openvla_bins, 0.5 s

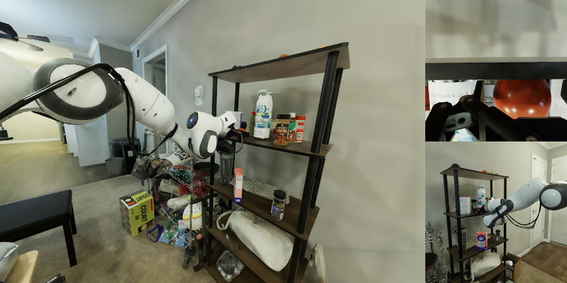R 158 -36 773, 69 13 71, -69 -18 70, 87. Camera 124, 5 -98 -20

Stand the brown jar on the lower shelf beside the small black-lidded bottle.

124 128 124 128 128 128 255
